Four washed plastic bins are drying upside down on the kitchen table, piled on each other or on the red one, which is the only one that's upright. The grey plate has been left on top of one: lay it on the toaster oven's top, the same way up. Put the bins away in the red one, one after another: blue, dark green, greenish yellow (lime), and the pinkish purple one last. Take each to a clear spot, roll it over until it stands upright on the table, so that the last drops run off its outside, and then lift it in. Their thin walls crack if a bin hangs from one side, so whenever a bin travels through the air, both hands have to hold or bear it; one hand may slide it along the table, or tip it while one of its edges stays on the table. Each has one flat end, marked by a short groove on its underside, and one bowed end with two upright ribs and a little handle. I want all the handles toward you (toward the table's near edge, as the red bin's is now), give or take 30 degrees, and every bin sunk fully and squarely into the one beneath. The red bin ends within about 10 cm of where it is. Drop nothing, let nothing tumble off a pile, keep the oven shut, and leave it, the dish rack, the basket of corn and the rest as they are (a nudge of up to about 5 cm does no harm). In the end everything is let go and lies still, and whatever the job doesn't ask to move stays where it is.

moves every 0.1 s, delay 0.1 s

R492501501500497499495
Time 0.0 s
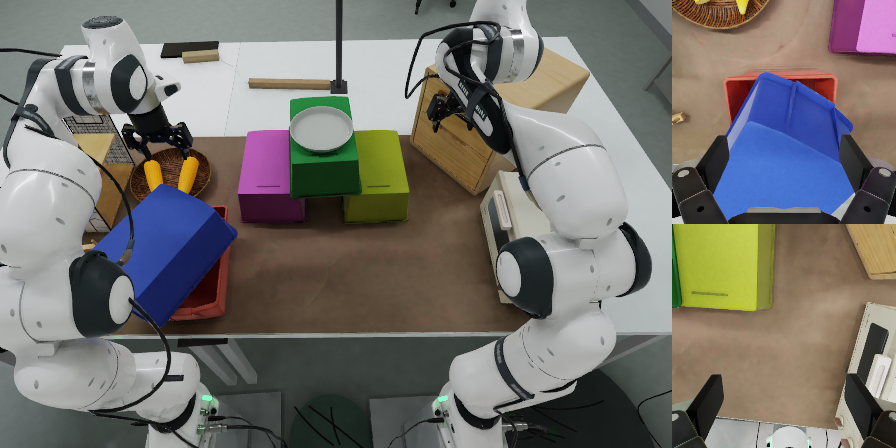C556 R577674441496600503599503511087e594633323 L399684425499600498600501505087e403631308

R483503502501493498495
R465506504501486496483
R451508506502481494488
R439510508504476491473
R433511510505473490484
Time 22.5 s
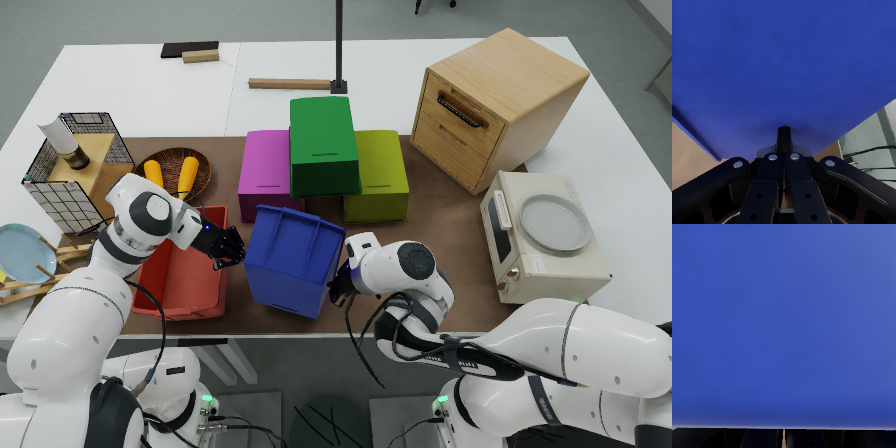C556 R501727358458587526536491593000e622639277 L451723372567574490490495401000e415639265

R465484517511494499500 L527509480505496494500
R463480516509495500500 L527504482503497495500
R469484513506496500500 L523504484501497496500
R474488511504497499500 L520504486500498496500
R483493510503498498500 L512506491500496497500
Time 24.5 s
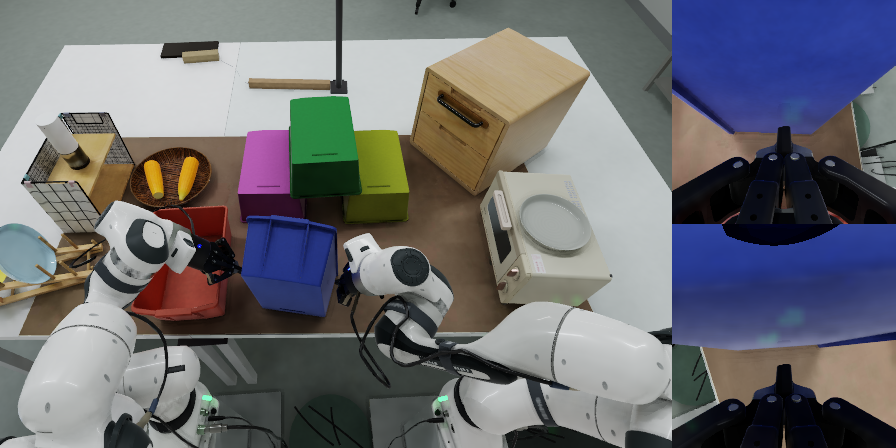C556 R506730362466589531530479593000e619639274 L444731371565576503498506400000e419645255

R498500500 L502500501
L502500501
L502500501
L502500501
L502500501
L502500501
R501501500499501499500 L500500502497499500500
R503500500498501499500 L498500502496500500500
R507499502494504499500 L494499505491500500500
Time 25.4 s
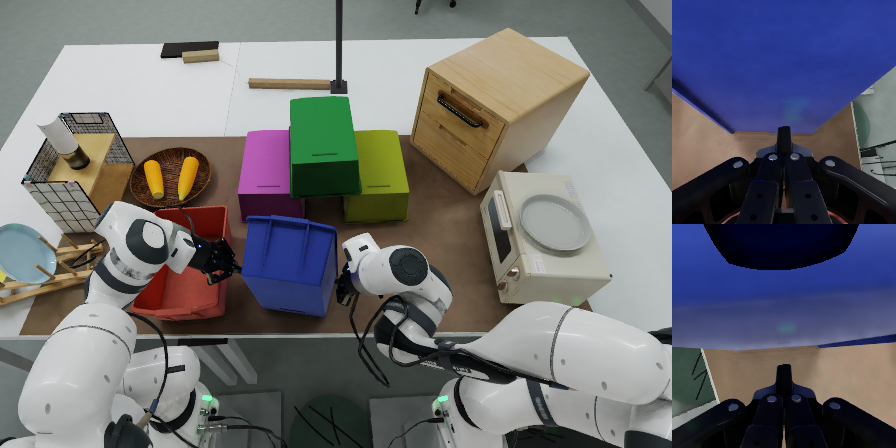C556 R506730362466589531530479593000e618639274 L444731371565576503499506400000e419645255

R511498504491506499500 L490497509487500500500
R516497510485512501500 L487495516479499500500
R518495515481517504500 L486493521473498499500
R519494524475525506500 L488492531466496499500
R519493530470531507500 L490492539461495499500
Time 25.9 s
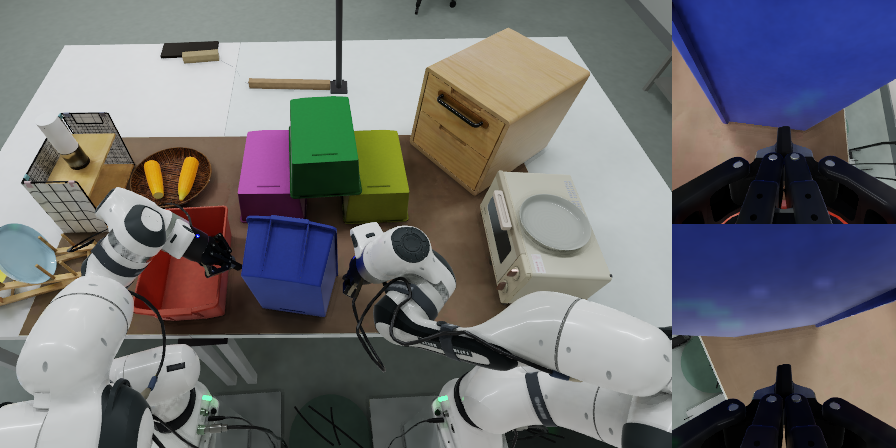C556 R512729365471593522541491591000e618638276 L442730374565576494504488401000e417639268

R517492537466536507514 L492492546457494501514
R514492542463539507500 L495493551455494503500
R508492544463539506512 L497494553455494508511
R503493545463539504500 L499494553455494512500
R496494542464536501509 L501495550456495517509
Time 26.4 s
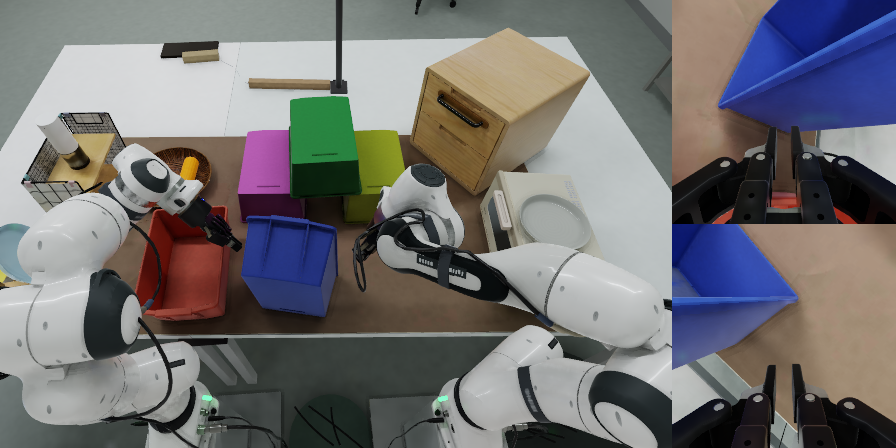C556 R521725379468595497576527559014e610634286 L440728389565568467518443420013e407631303

R490495539465533499511 L502494546458495521511
R484495534468529496522 L504496540460495526522
R479495530470526494513 L506496535461495530511
R474496524473522491521 L509498526464495535520
R470496519475520490510 L511498520466496538509
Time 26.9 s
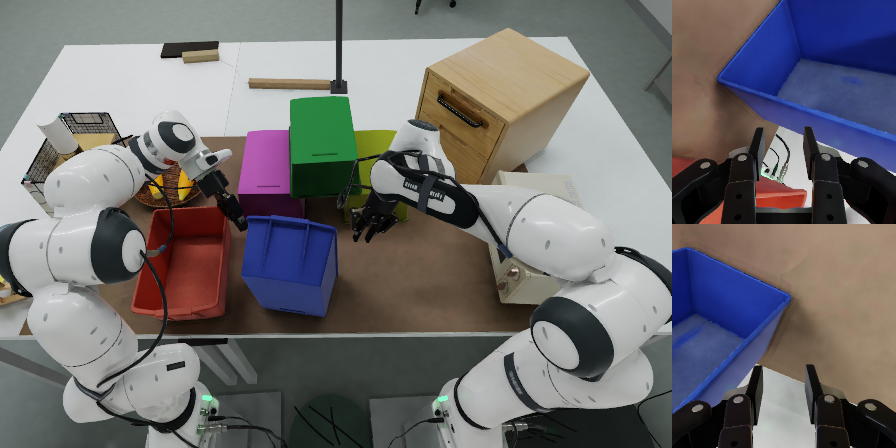C556 R520723391467590473592538511035e597631306 L443727402552561440546421460035e399639334

R468497511477517488515 L513499510469497542514
R467498505478515487506 L513499503471497545505
R467501495479512487506 L511499494474499547505
R468503488479510487500 L509498488476501549500
R472505481479508487500 L506498483480503548500
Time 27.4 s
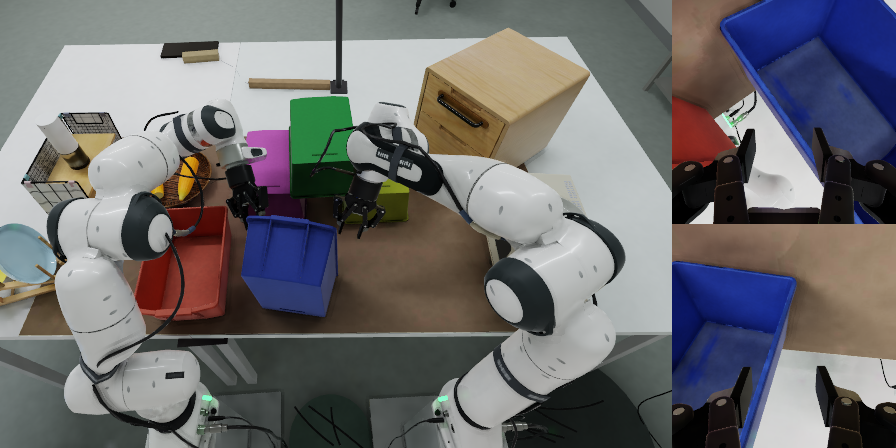C556 R512722392474585454597521485050e586634322 L450727401526554420585447492049e403650351

R476506477479507487500 L504498481484505546500
R481506480483505490500 L501498484488505538500
R485505483486504492500 L498497488492505529500
R488502489491503495500 L494496495495503518500
R490499493495503497500 L492495501497502510500
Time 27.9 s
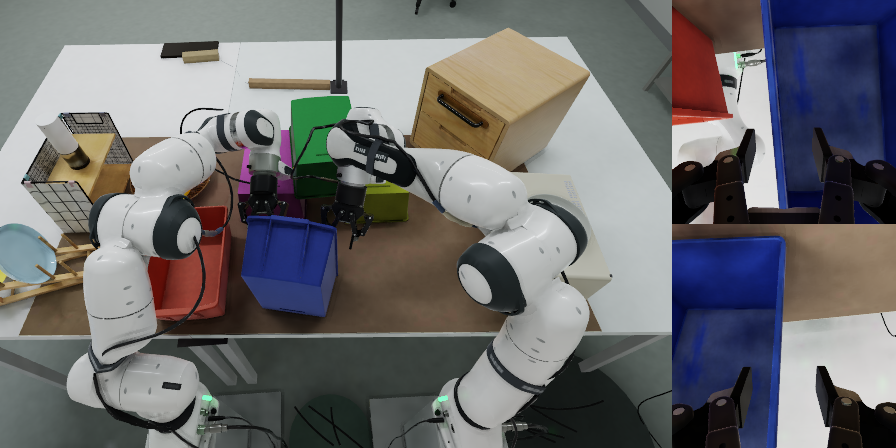C556 R507725385483577438597503478050e578638331 L454727393499543410600492495049e413657358

R491497496497503499500 L491495504499502505500
R491497496498502500500 L491495505499502503500
R492497496 L492496504499503502500
R492498496 L493496503499503501500
R494499496 L495498503
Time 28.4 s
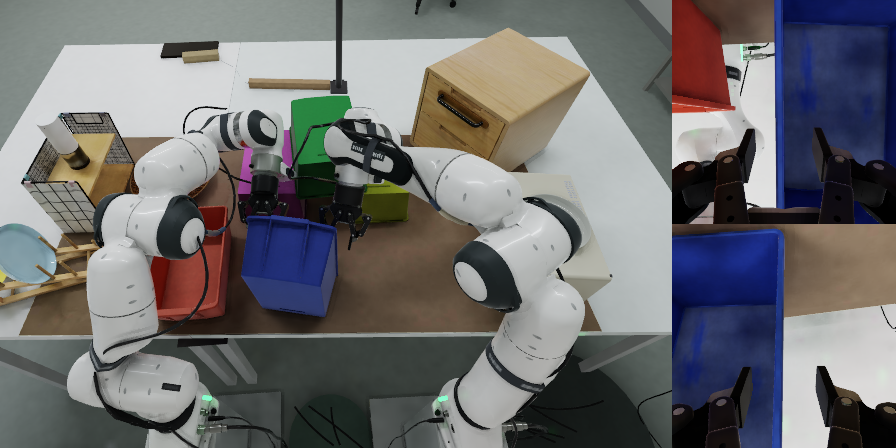C556 R506724385484575436597502477050e577638332 L453727393496542409600499495049e414659359

R496500498 L497499502
L498500501
hold
hold
hold
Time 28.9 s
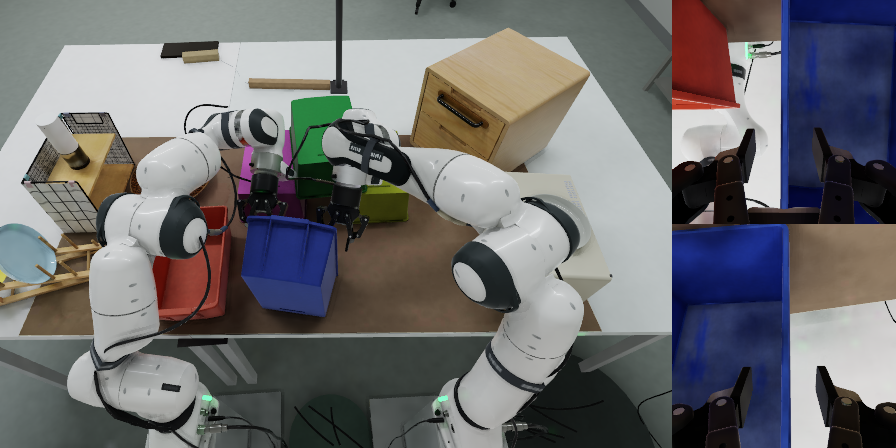C556 R504724384483575436597501476050e577639332 L452726394494541409600500493049e415660359

hold
hold
hold
hold
hold
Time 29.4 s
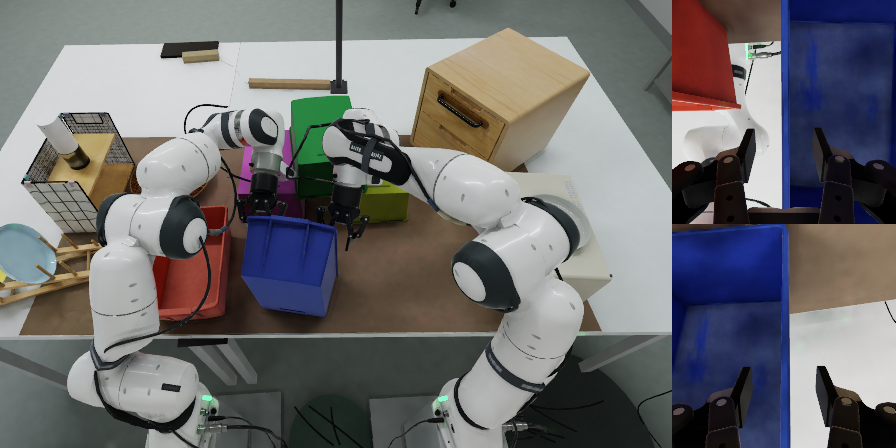C556 R504724384483575436597501476050e577639332 L452726394494542409600499493049e415660359

R499506495 L499503492
R498511490 L499506486
R497516487 L498508481
R497519485 L498509477
R497517488 L499508480
R498514490 L499506483503499500500
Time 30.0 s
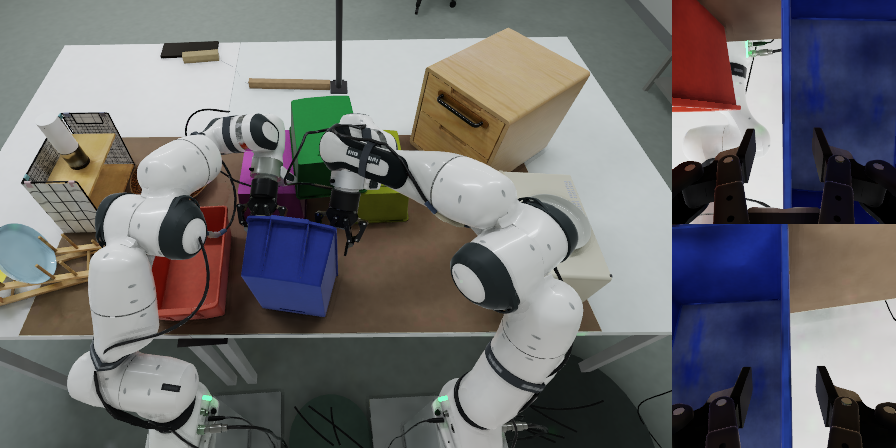C556 R504727381484574435597500477050e576639332 L452728390493539408600498492049e415659359

R499509494502501501460 L500503487503499500460
R500506496502501501460 L500502490503499500460
R500505497502501501460 L500502493503498500460
R500505497502501501467 L501503494503498500468
R500505497502501501483 L501503494503498500483
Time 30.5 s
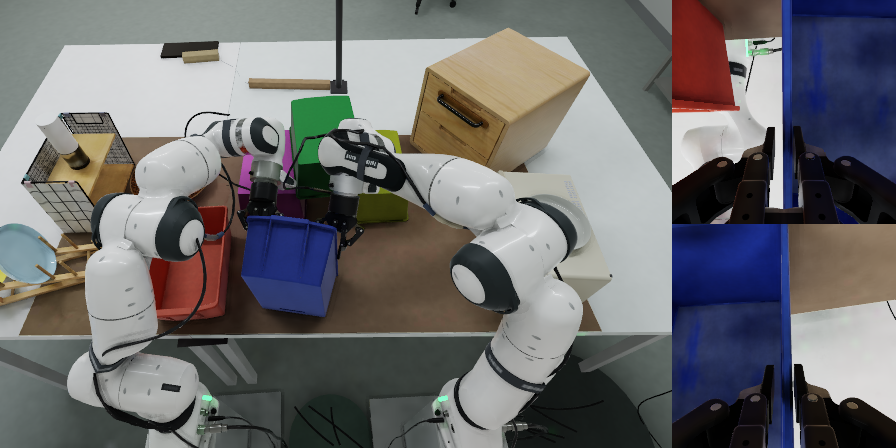C556 R503729380485574434597500477014e576639332 L451728388493539408600499491013e414656357

R501504497502501501490 L502503494502499500491
R501504497502501501490 L502503495502499500491
R501504498502501501490 L502503497501499499491
R501504499 L502503498
R501504500 L502503500
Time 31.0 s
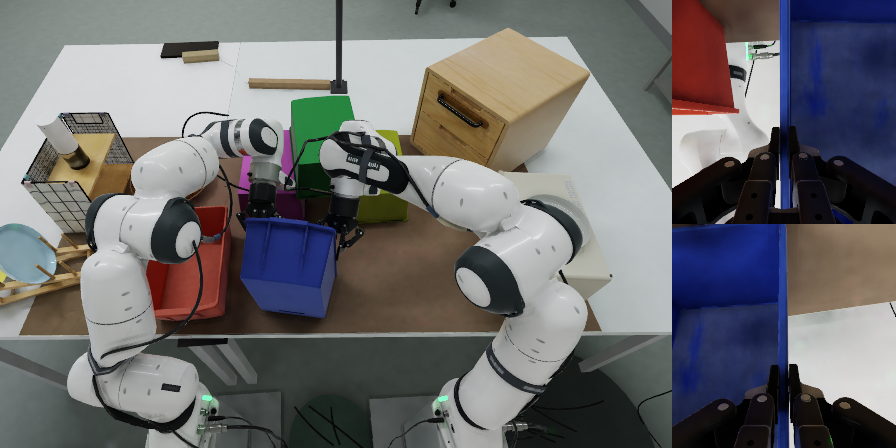C556 R503729379483575436597501476010e577638330 L451729387493542410600499492009e414654354

R501504501 L502503501
R501504501 L502503501
R501498501502500499490 L502497501501499499491
R500492501504500499490 L501491500504499499490
R499480500511500497490 L500479500511499497490
R498467500517500496490 L499467499517499496491
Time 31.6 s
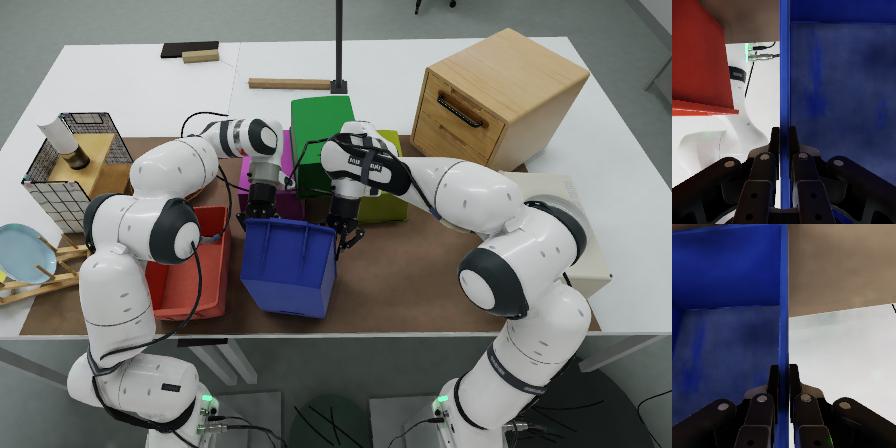C556 R503729379482577438597502475010e579636326 L451728386494545411600499492010e414651350

R497459500524500494490 L498458500524500495490
R495453498529500494490 L496453498529500495490
R494459497532501494490 L495458497532501495490
R494467497534501494490 L495466497534500495490
R494479499535501494490 L495478498536500494490
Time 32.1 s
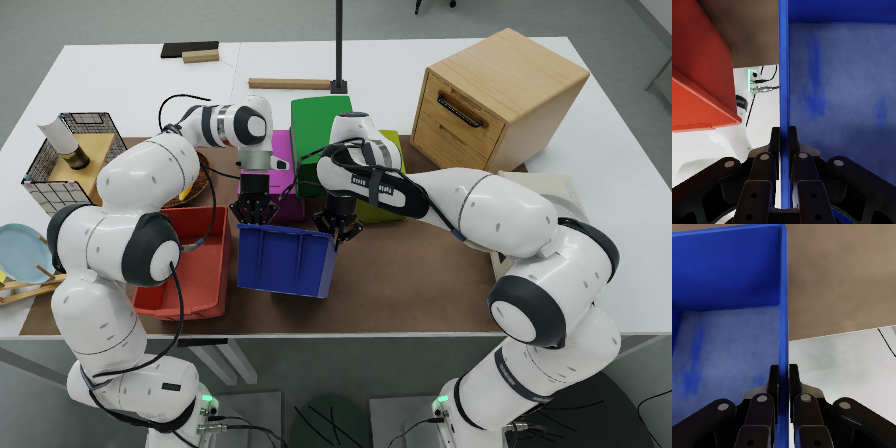C556 R502719381488593465597504476010e586632315 L451719389497570428600495491010e412640335

R495488501535500494490 L496487499536500494490
R495494503535500494490 L496493500537499494490
R496497504535500494490 L497496501537499494490
R497500505535499494490 L498499501536498494490
R499501506534499494490 L499500500535498494490
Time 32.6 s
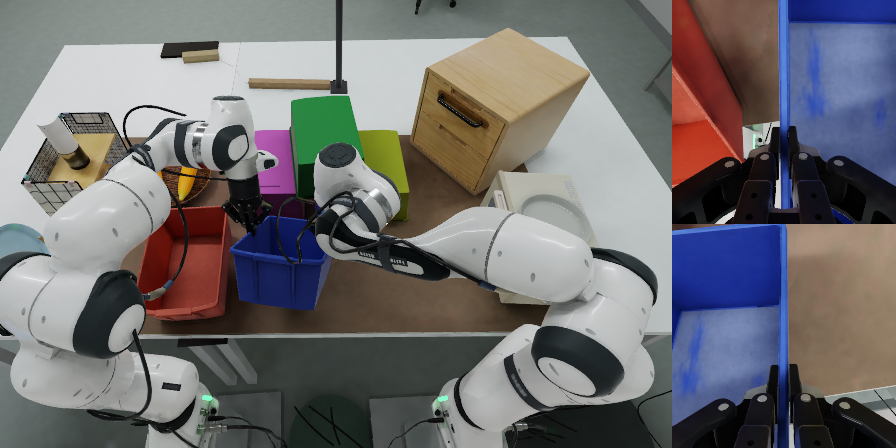C556 R501718384495599511598507479010e594630301 L449719392503594467599493488010e409631304

R501504506532498495490 L502504498533497494490
R503506507531498495491 L504507497531496494490
R504510507528498496491 L505512496528495494490
R504513507525498497491 L505515495526495495490
R504515506521497498491 L504517493522495496490
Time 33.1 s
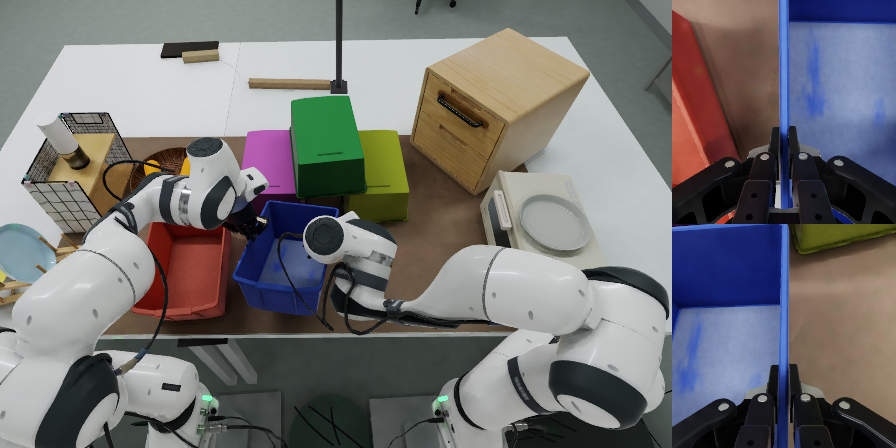C556 R500726385500588548599508485010e595631293 L448726393508599506599492487010e407633278

R503516506519497498491 L504518493519494496490
R503514507515497499491 L503516493515494497490
R502513508513498499490 L502515493511493498490
R500509510509498499490 L501511495508493499490
R500507510507499499490 L500511495504493499490
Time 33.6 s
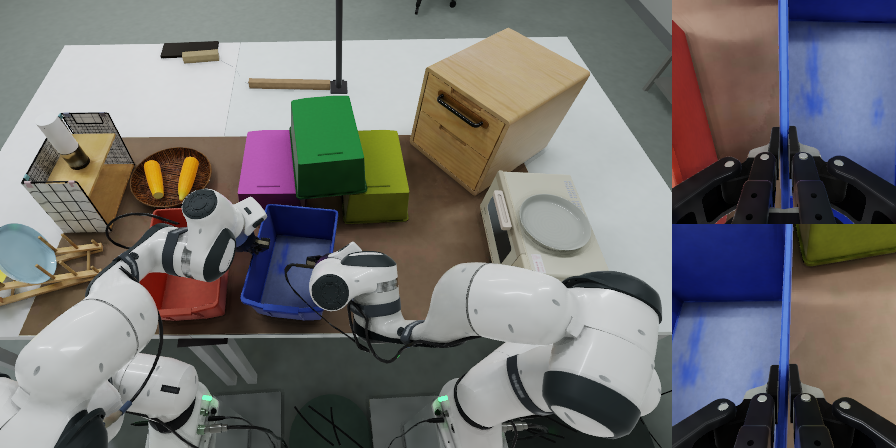C556 R501737384497577563599509493010e592631291 L449737389511596527599492488010e406638265

R500504511504500500490 L500508496502494499490
R500506509 L501510495499494499490
R501506508 L501510495498495500490
R501506507 L502510495496496500490
R502506507500500498520 L502510495496496500520
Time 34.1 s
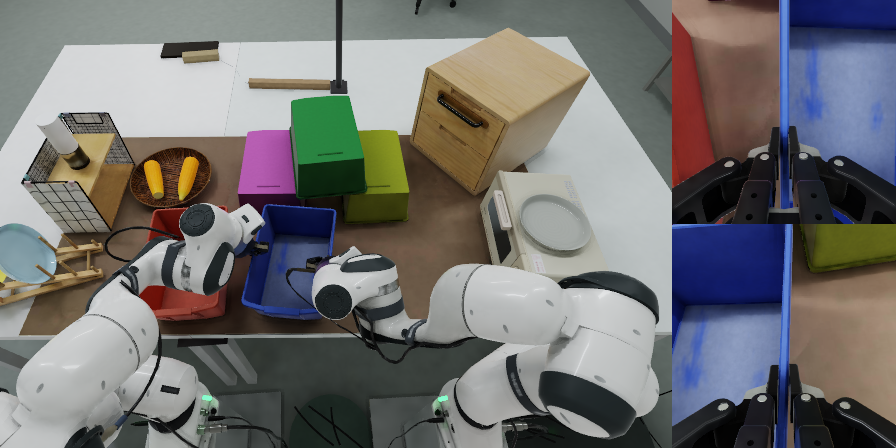C556 R500738384495574567599511495010e591631291 L448738389511593534599492491010e405640261

R502506507500500498520 L502510495495496500520
R502506507500500498520 L502510495495496500520
R500501509501501498511 L505505498496497500511
R495492511 L510497502
R493488510 L510494503
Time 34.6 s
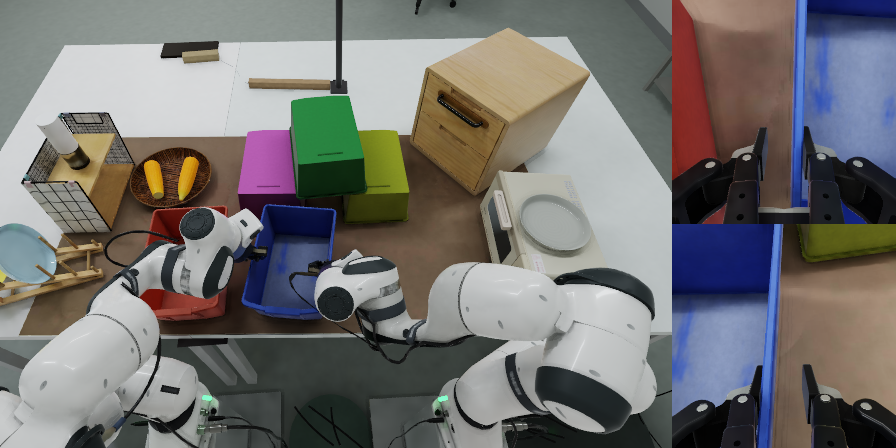C556 R502742384497576565600509495030e590631293 L446742387510595531599492494030e406639261

R494489508 L509493503
R496491506 L506495502
R498495503 L502497501
hold
hold
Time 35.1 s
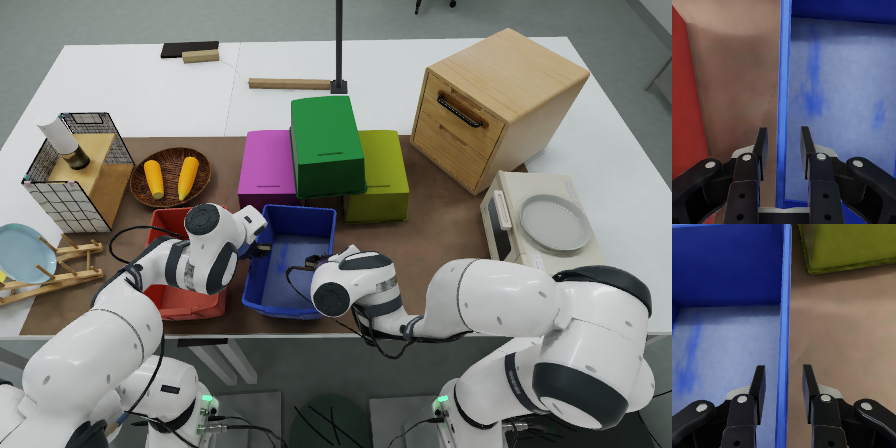C556 R500739386497574567599509495030e590631294 L449740388510595531599491495030e406639263

R501501498
hold
hold
hold
R501500499500500500470 L499500499501500500470
R501500499500500500470 L499500499501500500470
